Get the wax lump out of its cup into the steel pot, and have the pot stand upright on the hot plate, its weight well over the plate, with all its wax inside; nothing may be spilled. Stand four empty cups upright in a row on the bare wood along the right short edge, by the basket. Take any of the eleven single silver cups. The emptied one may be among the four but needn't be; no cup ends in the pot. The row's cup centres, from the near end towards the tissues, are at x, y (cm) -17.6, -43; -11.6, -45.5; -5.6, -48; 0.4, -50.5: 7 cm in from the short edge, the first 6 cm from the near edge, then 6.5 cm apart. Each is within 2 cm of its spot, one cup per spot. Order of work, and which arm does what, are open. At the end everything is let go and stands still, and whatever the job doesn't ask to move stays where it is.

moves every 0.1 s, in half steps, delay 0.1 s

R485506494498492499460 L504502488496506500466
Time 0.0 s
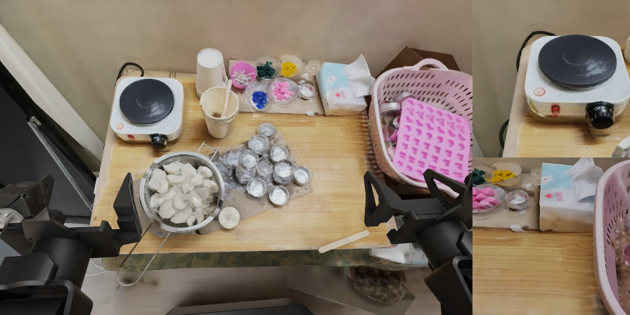C567 R565593283492537593600502508099e585602167 L452588276493535593600503506099e447602159

R475512487498486499460 L506504476491510500466
R445526472497470496472 L508504456486518504479
R429542459493458492493 L513510439481524506500
R415556451490450490500 L513512421476530507500
R406558451490448493500 L520508413471536507500
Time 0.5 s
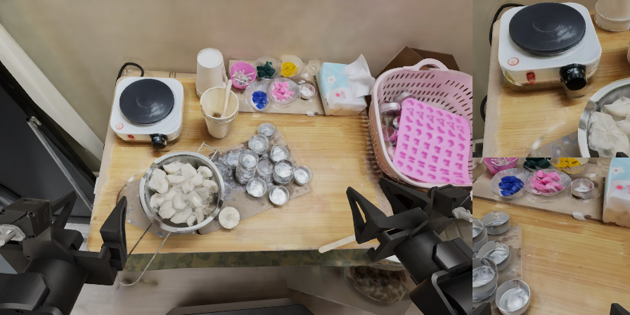C567 R548597276465539585592500538057e590601166 L457591266511549586599503486064e438599154

R402562449489446492500 L515506413472536510500
R403566448489444492500 L516506416473534508500
R405562453491446491500 L514506428478528506500
R406554463491448491500 L512504440484524505500
R411552484492460493500 L509504457487516502500
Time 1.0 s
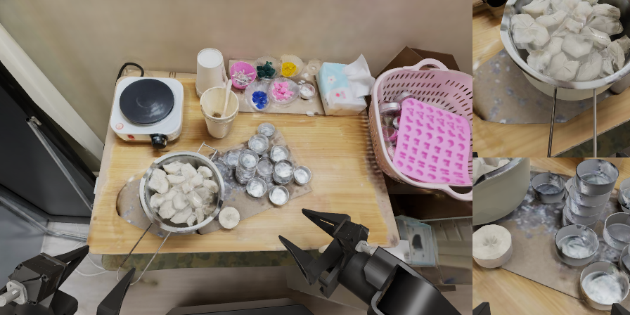C567 R523609263433546558565500576057e597599172 L462593248529566569591502459064e424592146

R425556505497474494500 L503504470489510503500
R449548518497490496500 L505502482493506501500
R457536516 L501502489
R480518512 L502502492
R496508507 L502502492
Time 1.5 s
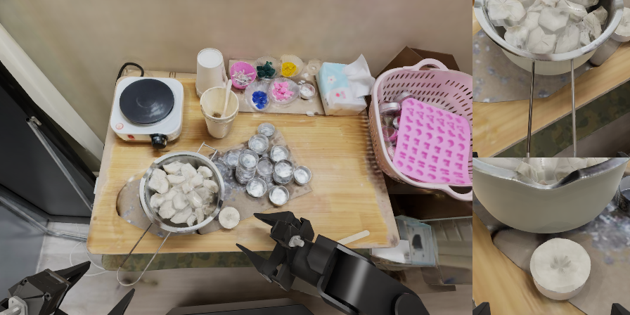C567 R507619263425549544551501586057e593599183 L462594244532570563589501454064e420589145

R503502506 L501502494
R503502506 L501502494
R503502506 L503502495
R503502506 L503502495
R503502506 L503502495
R503502504 L503502495
R503500504 L503502495
hold
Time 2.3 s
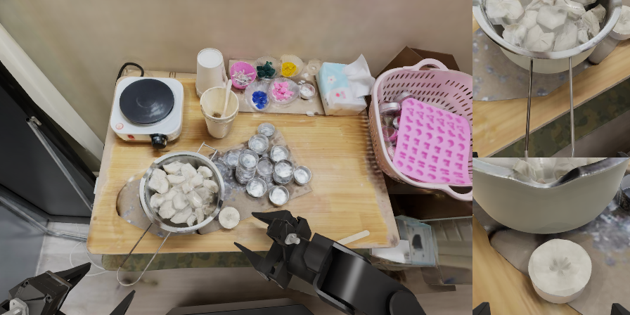C567 R507619264425550544551500586057e592600184 L463594244532571563588501453064e420589145

hold
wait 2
R493508510
R482516516
R467526523
R457530525
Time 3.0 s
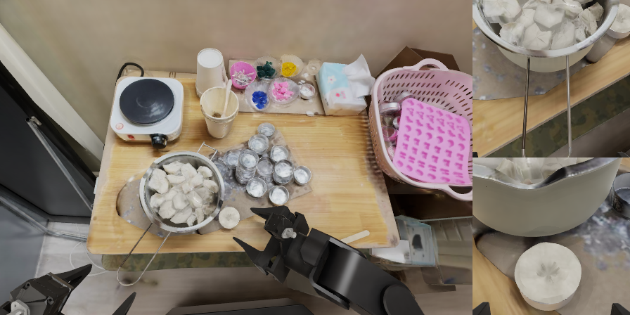C567 R505621267426549545552499585057e590600186 L463594243533571563588501453064e420589145

R464528519
R475522512
R487514502
R492506498
R495500497
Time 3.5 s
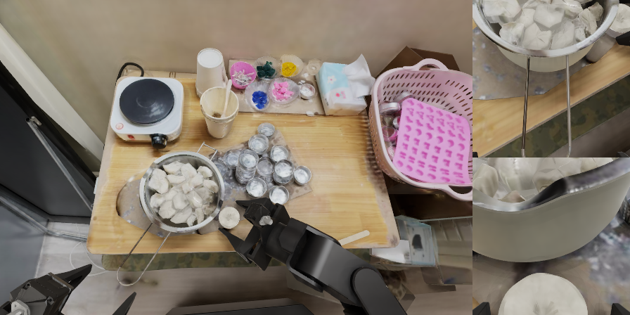C567 R500626271426550545552500585057e586600190 L463594243533571563588501453064e420589145

R495500497
R495500497
R496500498
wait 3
R500500500498498499495
R500500500498498499495
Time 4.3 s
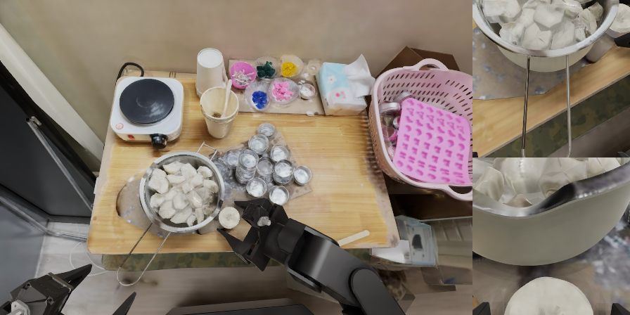C567 R500626270426550545552500586056e585600190 L463594243533571563588501453064e419589145

R501498503500500500492
R500498500500500500492
R501500498500500500492
R501498498500500500492
R499498497499500502492
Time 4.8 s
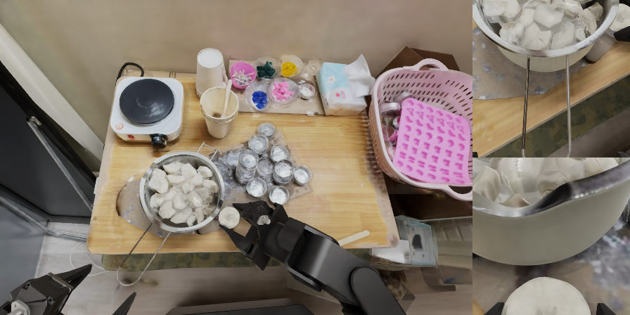C567 R500626271426550544551500586042e585600191 L463594243533571563588501453064e419589145

R499498497499500502492
R499498497500500500492
R499498497500500500495
R499498497499498502495
R516490488501498503506
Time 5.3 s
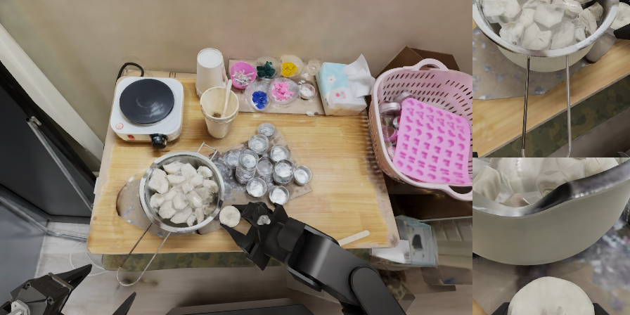C567 R500626271426550544551500586038e586600190 L463594243533571563588501453064e419589145

R534482480
R549470472
R559460471
R539424483
R519392494
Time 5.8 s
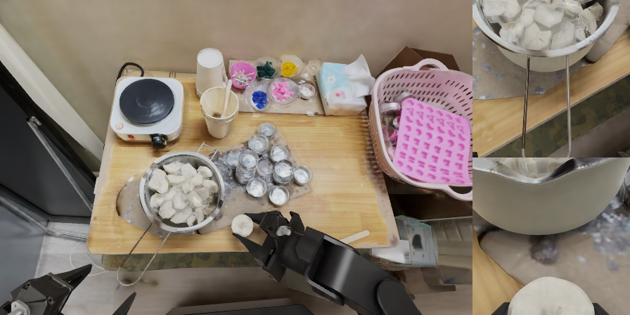C567 R507620265426552542551503586038e591600186 L463594243533571563588501453064e419589145

R504390502507500504500
R503408506510502503500
R503444506507502504500
R499468502504500505500
R501484503
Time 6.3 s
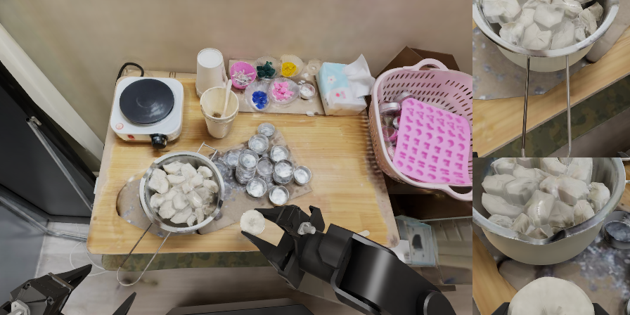C567 R508606265426551543551501586038e592599186 L463594243533571563588501453064e419589145

R501484503
R501484503
R501484503
R501484503
R501484503
R501488503
R500492500
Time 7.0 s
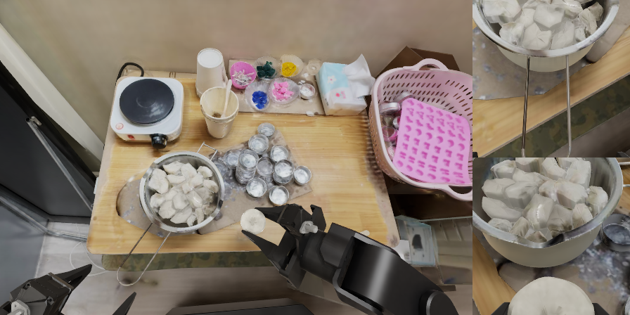C567 R508604265425550544551501586038e592599186 L463594243533571563588501453064e419589145

hold
hold
hold
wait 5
R486500508515490494500
R473498517529480488500
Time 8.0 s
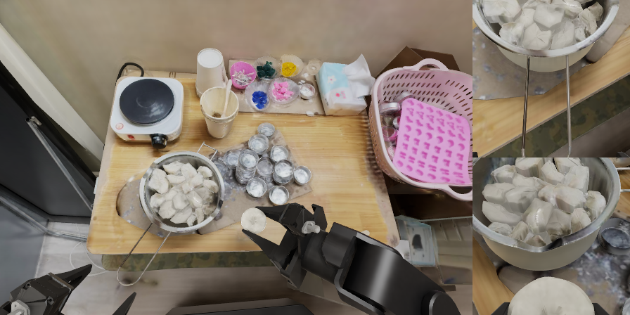C567 R507603266425548545549497587038e592598190 L463594243533571563588501453064e419589145

R454500534546466477500
R447510544557458470500
R446516548559454466500
R446516550562452465500
R444518549563452464500
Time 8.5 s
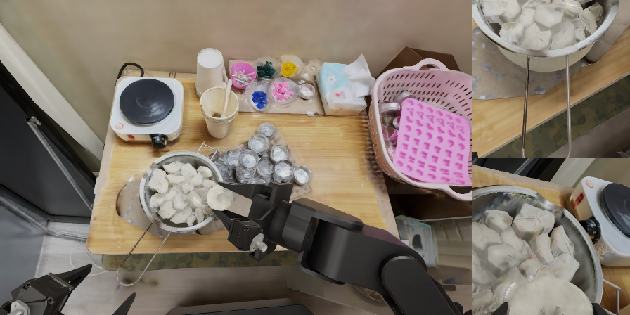C567 R491598275417539540511441580038e591590211 L463594243533571563588501453064e419589145

R446520550563454464500
R461526538565458465500
R477532531566460463500
R500540513568462459500
R516540513571466461500
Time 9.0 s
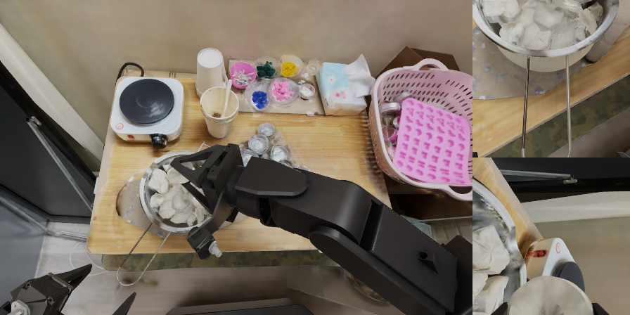C567 R479597283414539532470409530038e589575233 L463594243533571563588501453064e419589145

R522540505572466464500
R522542505570468463500
R519534506570468463500
R519524510574466465500
R522522514571468466500
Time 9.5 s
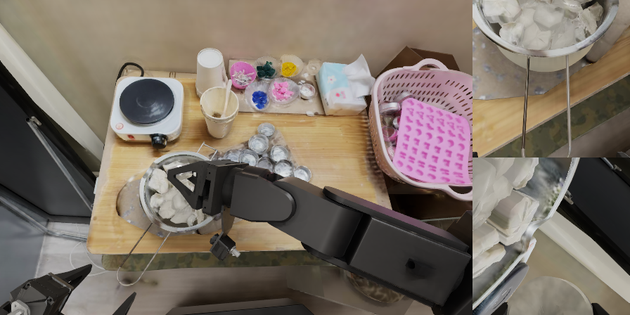C567 R478599282414540531450431448038e591562243 L463594243533571563588501453064e419589145

R525526516566472466500
R524524515551480473500
R525522513534486480500
R524520515518494487500
R524518518507502492500
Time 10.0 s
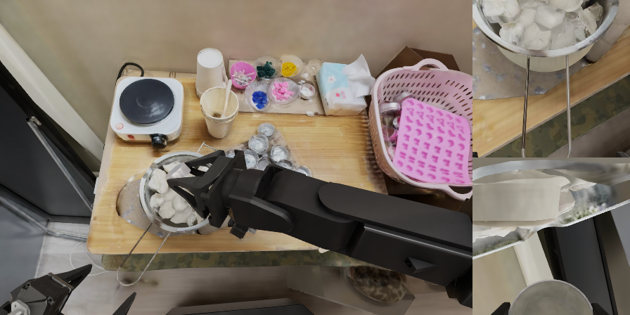C567 R478600282414541531455467417038e590554248 L463594243533571563588501453064e419589145

R522518519501504494500
R523516517501504494500
R523516517501504494500
R521514516501504494500
R521514516503504495500
R519514515
R520516513
R520516513
R520516513500504496500
R520516513500504496500
R517512514
R515512510
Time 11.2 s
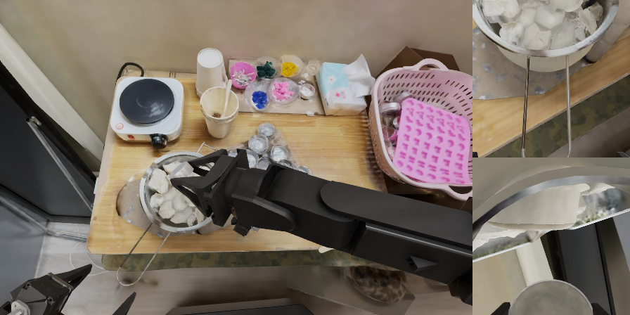C567 R479601282415541532454468417038e590553249 L463594243533571563588501453064e419589145

R514512512
R514512512
R514512512
R513510509
R513510509
R511508508
R510508507
R510508507
R509508505
R509508505
R507506504
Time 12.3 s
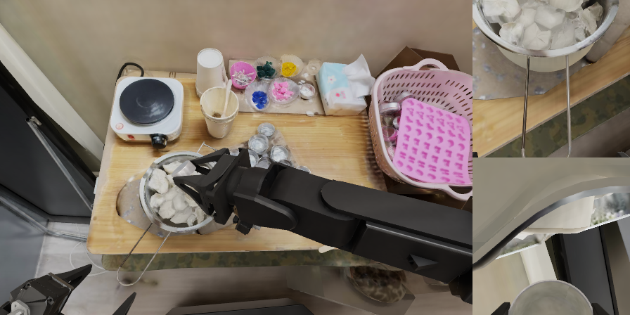C567 R480601283415542532453468418038e590553249 L463594243533571563588501453064e419589145

R507506504
R507506504
R505504503
R504504502
hold
R502502501
R504502502
R504502502
hold
R504504502
R504502502
R504502502
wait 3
R513496498488506505500
R524488497476512510500
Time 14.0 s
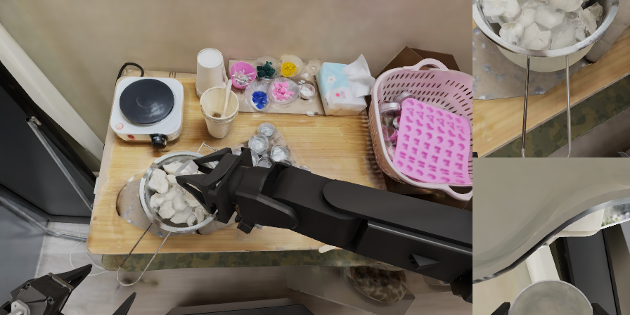C567 R482602284416543533451466420038e593554247 L463594243533571563588501453064e419589145

R548478492460526519500
R559472480446536528500
R566474467445540534500
R570474467449546536500
R572476468450550537500
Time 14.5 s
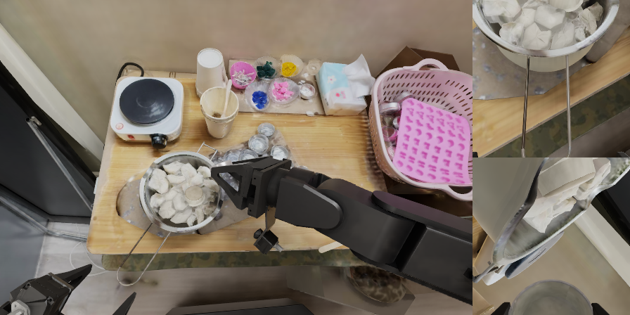C567 R497600284420543542441431459038e605559238 L463594243533571563588501453064e419589145

R570476467453550536500
R572480468454548539500
R574482469455548541500
R583494472455552541500
R585498473456552544500
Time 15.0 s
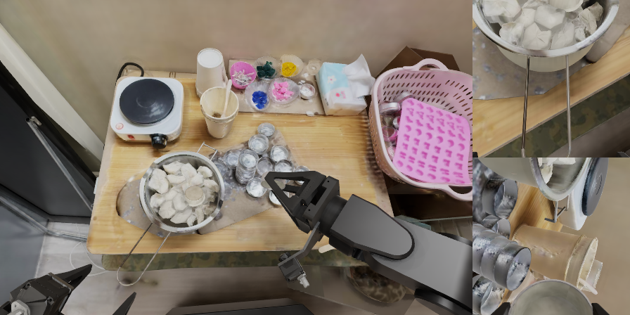C567 R520599279433543561468410528038e620570215 L463594243533571563588501453064e419589145

R586504472458550548500
R590508472461550547500
R593516471461552547500
R591518470463552548500
R592522468462552550500
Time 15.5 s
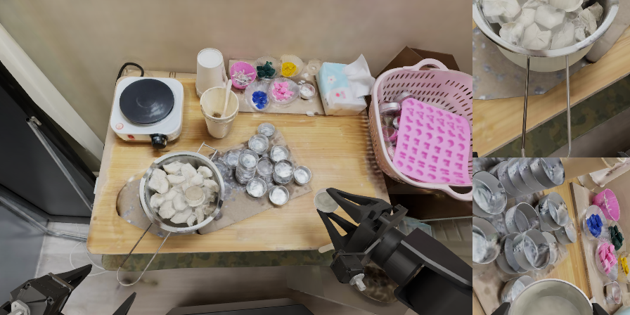C567 R543604273447543573529428563038e628577189 L463594243533571563588501453064e419589145

R595526467463552548500
R594526469465552547500
R590526472464552549500
R566540488467548548500
R541556504472544548500
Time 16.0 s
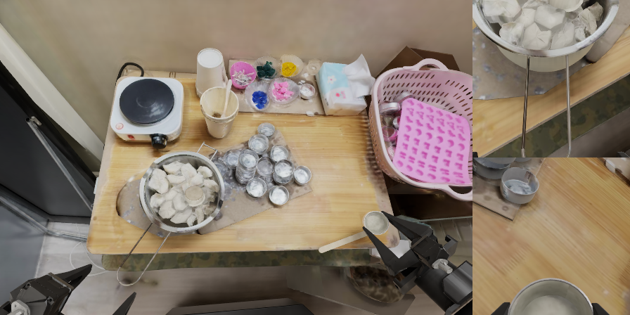C567 R566612267461549578579474555038e629580169 L463594243533571563588501453064e419589145

R510572519478534540500
R500578525482524529500
R494562519488514518500
R498538517496508507500
R499518506
